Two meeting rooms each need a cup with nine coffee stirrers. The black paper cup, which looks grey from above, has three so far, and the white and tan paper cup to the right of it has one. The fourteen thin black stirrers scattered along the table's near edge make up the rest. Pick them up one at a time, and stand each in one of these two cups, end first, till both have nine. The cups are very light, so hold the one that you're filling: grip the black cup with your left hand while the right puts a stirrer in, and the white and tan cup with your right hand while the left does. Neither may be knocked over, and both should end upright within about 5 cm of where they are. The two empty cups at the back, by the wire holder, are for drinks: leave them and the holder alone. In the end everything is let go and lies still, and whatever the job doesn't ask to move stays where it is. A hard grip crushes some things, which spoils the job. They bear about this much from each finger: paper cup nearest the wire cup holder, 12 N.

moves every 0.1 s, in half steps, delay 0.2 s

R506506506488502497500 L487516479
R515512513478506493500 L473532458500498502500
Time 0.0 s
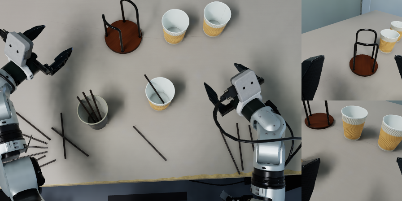C571 R539704336451532581584493553082e556698256 L448687352564516575577499436082e435681273

R517516513474506494500 L471526454
R518520507472508494500 L473510452506500500500
R520518505469510492500 L472512444506498500500
R520514503471510492500 L472516442
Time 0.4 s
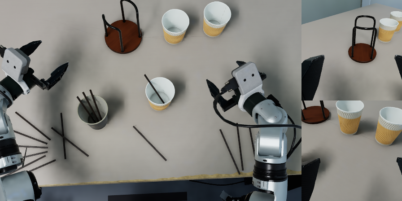C571 R541705338454541579585495552082e557695259 L444694345563519575577499436082e432687267

R522516499471510492500 L476508437504498502500
R524516492471510492500 L478506433
R524512492471510492500 L478508433502498504500
R523512489471512492500 L492506432
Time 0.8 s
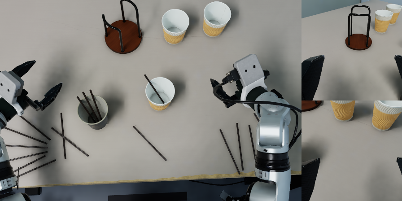C571 R544707339461556573588499548082e557690263 L441700334563519576577499436082e429693256

R525512484469514492500 L500510430500498504500
R525512482471514492500 L504510434
R527510478473514492500 L516508437500500502500
R528510474473514492500 L526510434498500500500
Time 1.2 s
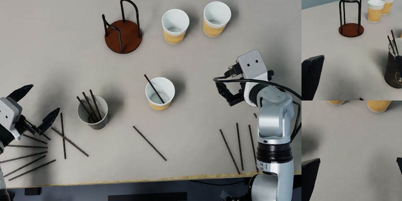C571 R548709337468569565591502542082e557685266 L440704321562522575577501436082e427697243

R528506474473514492500 L530512434
R526504472473516492500 L534508436498502500500
R526506468473516492500 L538508437496502500500
R528506466473516492500 L540510437494502500500
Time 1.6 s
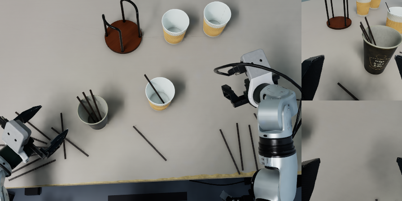C571 R552710333476579556594504535082e558680268 L445707309563524574576500435082e429700231

R531506456469518490500 L526506460
R535508448465522488500 L507500482
R536516440465522488500 L496502494
R531520444469520490500 L494504494
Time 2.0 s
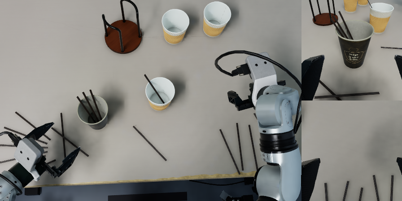C571 R556710327484588544596504526082e559676269 L452707301565525572574499433082e431701223

R523520450474516494500 L492506497
R507518459478512497500 L492506497
R504522466480510499500 L492506497
R506516472484508499500 L494504498
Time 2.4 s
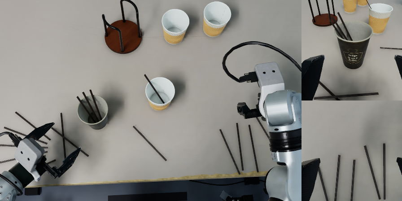C571 R562713318495595530599501515082e561670268 L452707300565525572574499433082e431700223

R509512477488508499500
R509508481492506499500
R507506484492506499500
R507504486492506499500
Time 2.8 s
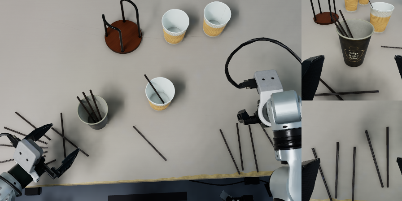C571 R562716313497598522599500512082e562667267 L451708300564525572575498434082e431700222

R507506486492508499500
R507504490496506498500
R506500496
R504496500
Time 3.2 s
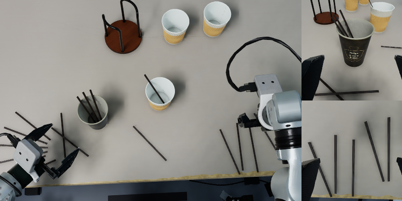C571 R563717311499598517600499510082e562667267 L451708300564526572575498434082e431700222

R504498500
R504498500
R504496500
R502496500
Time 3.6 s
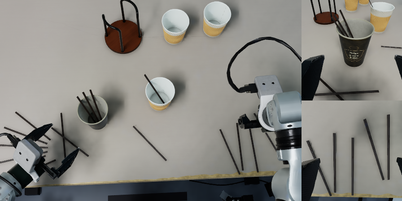C571 R563717310499599517600499509082e562667267 L451708300564526572575498434082e431700222

hold
hold
hold
hold
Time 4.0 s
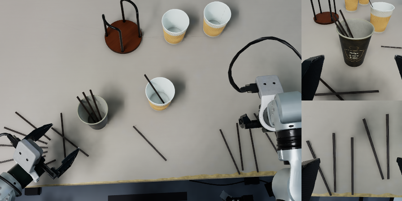C571 R564717310499599517600499509082e562666267 L451708300564526572575498434082e432700222

R507504516508500501460 L517518519
R512508531516498501460 L532534538
R514512537520498501464 L539542542
R507510518506500498483 L541548542
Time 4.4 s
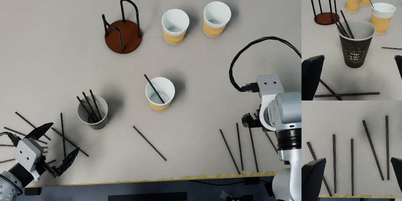C571 R564717312498598520600500508060e562666267 L452709302564525573576498435082e432701224

R500506502496500498493 L541548542
R494502492488500499500 L541546542
R496502492492500499500 L528532526
R495518486488500497500 L525526520
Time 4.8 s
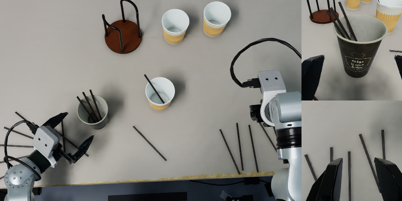C571 R564718315498597524600500509033e562667267 L458716310564525573576497435082e436705230

R495528482488500497500e494496504 L523522521
R495534480486500497500e494498504 L525520520
R495530482488500501500 L521516517
R495526486490500499500 L519512515
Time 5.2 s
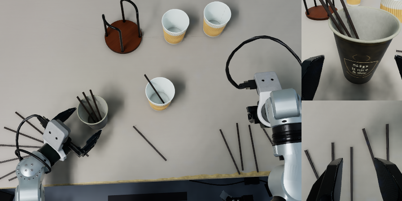C571 R563720313499598518600499509033e561666269 L462721314563526573576497435082e438706235

R495520490494498498500 L519510513
R495520490494498500500 L519508513
R497520488492500501500 L519508511
R495520488492500501500 L519506513
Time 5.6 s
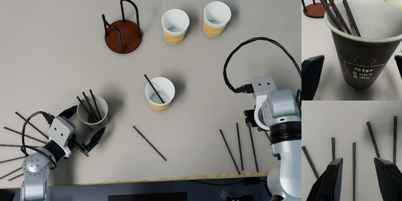C571 R563723311500599513600499509033e560667269 L464724316563526573576497435082e439707237

R497516490494500498500 L517504509
R501512492 L512500505
R500508496e498492502 L510498501
R498506496e498492502 L510494503
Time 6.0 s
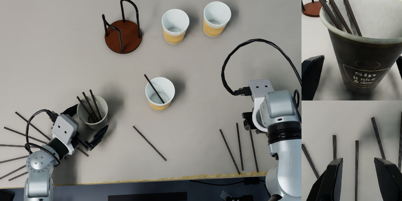C571 R562725310500599511600500509033e560667270 L465725318563527573576497435082e440707239

R500506496 L510494503
R502506496 L510494501
L508496501
L506496502
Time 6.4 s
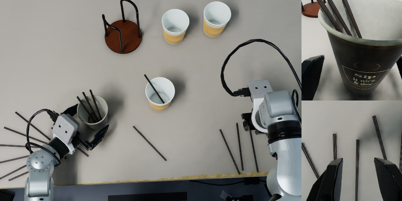C571 R562726310499599510600500509033e560667270 L465725318563526573576498435082e440707239

L504498502
hold
hold
hold
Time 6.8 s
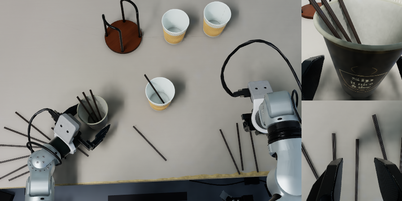C571 R562726309500600510600499509033e560667270 L466725318564526572575498434082e441707239

hold
L500500500500500500495
L500500500500500500495
L500500500500500500495
L500500500500500500495
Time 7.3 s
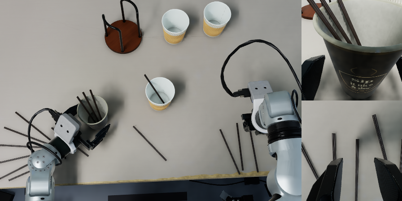C571 R562726309500600510600499509033e559667270 L466725318564526572575498434079e441707239

L500500500500500500495
L500500500500500500495
L500500500500500500495
L500500500500500500495
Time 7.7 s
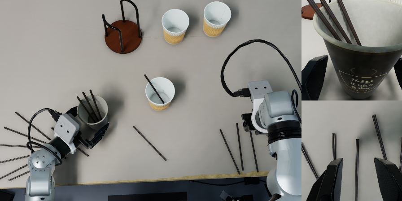C571 R562726310500600510600499509033e559667270 L466725318564526572575498434072e441707239

L500500500500500500495
L500500500500500500495
L500500500500500500495
L500500498500500500495
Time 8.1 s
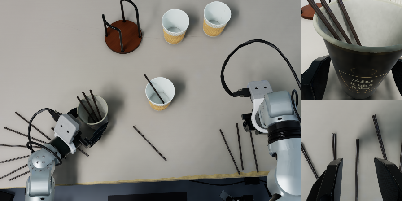C571 R562726310500600510600499509033e559667270 L466725318564526572575498434065e441707239

L500500500500500500495
L500500500500500500495
L500500500500500500495
L500500500500500500495
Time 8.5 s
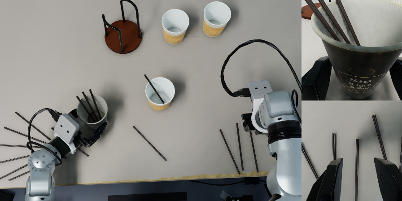C571 R562726310500600510600499509033e559667270 L466725318564526572575499434061e441707239

L500500500500500500508
hold
hold
hold
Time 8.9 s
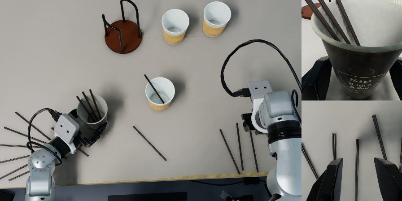C571 R562726310500600510600499509033e559667270 L466725318564526572575499434061e441707239

R502506500500500500488
R500512502500500500488
R500516504500500500492
R502520500
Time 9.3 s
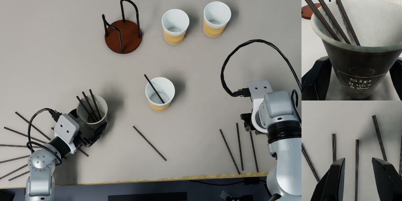C571 R562726310500599510600499509026e559667270 L466725318564526572575499434061e441707239

R506522500
R504518498
R504518498
R506516496
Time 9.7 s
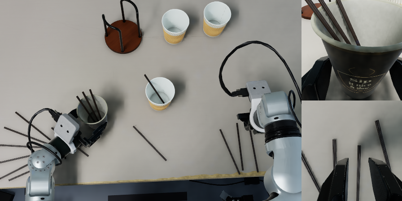C571 R562729311499599511600500509021e558668271 L466725318564526572575499434061e441707239

R504516496
R504516496
R504516496
R504514496
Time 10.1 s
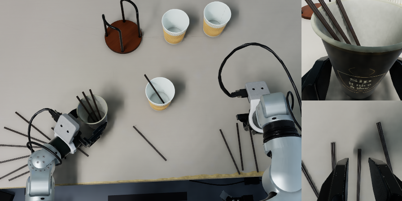C571 R562731311499599511600500509021e558669271 L466725318564526572575499434061e441707239

R504514496
R504514496
R504514496
R506514496e496498504
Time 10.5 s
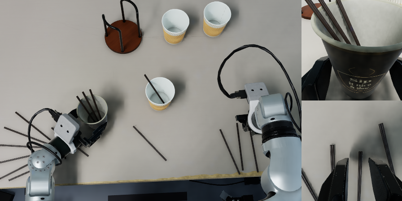C571 R562733311499599511600500509021e558670271 L466725318564526572575499434061e441707239

R504514494
R502514494
R500500500
R500500500500500500500
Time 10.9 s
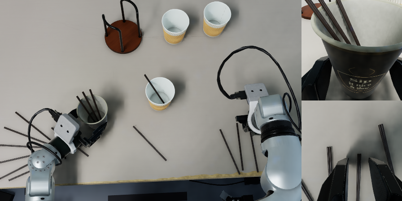C571 R562734311500599511600499509021e557670272 L466725318564526572575499434061e441707239

hold
R502502496
R502502496
R504504496498502500480
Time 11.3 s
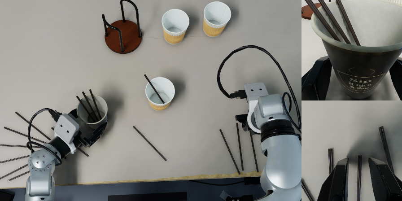C571 R562734312500599511600499509021e557670272 L466725318564526572575499434061e441707239

R504504496498502500480
R504504496500500500491
R500504496
R498468498
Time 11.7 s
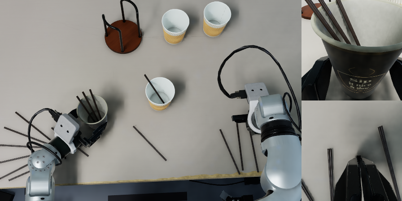C571 R562734312500599511600500509003e557669272 L466725318564526572575499434061e441707239

R500432498
R500438500
R498468500
R496494500
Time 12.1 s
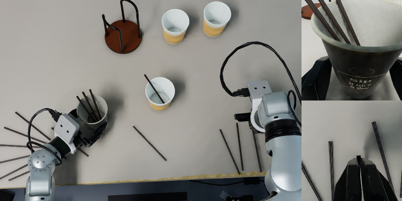C571 R563728311500599511600499509003e558667271 L466725318564526572575499434061e441707239

R496494504
R496494504
R496494504
R496496504
R498496504
hold
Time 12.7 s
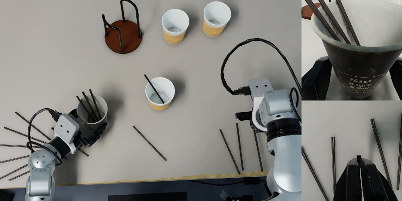C571 R562726311500599510600499509003e559665271 L466725318564526572575499434061e441707239

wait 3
R469472522508496507498
R439444544517490517498
R413428556526484524498
R405428554526480528498
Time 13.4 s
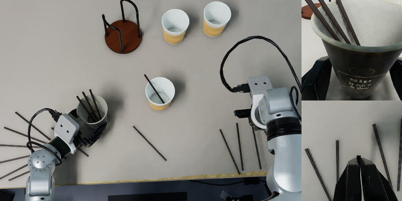C571 R560723314497599514599501510003e558664271 L466725318564526572575499434061e441707239

R399428550528480530498
R401424550528480528498
R395422545530478530498
R392420543530478528498
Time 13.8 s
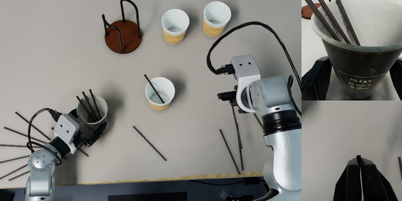C571 R545710323480594528597514522003e556660273 L466725318564526572575499434061e441707239

R392418537530478530498
R390416533530476530498
R392416529532478532498
R389416525532478532498
